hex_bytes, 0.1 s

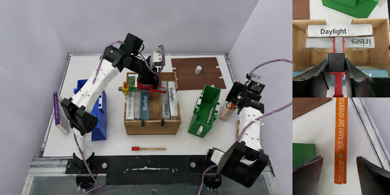R 466 777 457, 33 65 69, 91 -1 -42, 56. L 44 646 474, 83 56 -3, -2 -3 -100, 24. Camera 944, 0 86 51, 100 0 0

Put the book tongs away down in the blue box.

8008008008008008005A48377EF7BA8157F57F3FFF
